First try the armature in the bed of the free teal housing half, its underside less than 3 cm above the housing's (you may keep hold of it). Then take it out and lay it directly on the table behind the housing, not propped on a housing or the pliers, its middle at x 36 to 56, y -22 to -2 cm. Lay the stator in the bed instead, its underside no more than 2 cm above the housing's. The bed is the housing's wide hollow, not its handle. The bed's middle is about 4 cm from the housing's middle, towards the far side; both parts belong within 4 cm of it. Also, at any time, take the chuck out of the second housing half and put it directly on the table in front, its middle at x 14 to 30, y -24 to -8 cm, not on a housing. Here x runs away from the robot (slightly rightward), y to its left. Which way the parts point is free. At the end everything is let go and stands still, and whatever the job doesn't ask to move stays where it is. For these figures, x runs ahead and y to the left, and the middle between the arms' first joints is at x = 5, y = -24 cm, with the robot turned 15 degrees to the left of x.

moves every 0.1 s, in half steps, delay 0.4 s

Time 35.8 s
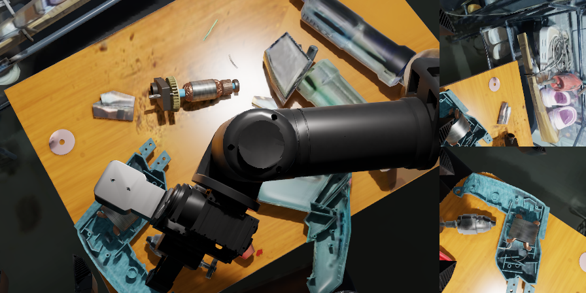C581 R481731251475596488540521589094e571671278 L436726250482558579598501522095e470658124

hold
hold
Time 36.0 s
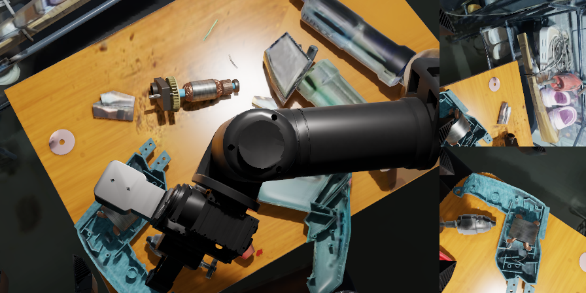C581 R481731251475596488540521589094e571671278 L436726250482558579598501522095e470658124

hold
hold
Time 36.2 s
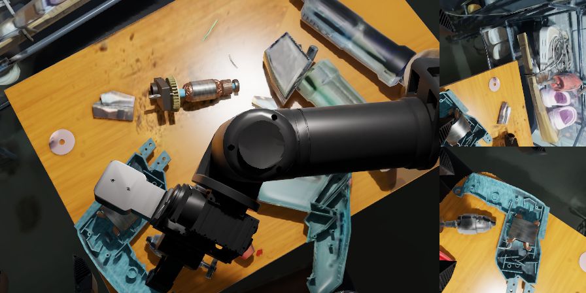C581 R481731252475596489540521589094e571671278 L436726250482558579598501522095e470658124

hold
hold
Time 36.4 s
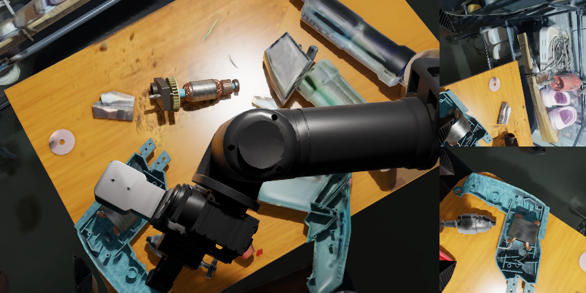C581 R481731252476596489540521589094e571671278 L436726250482558579598501522095e470658124

hold
hold
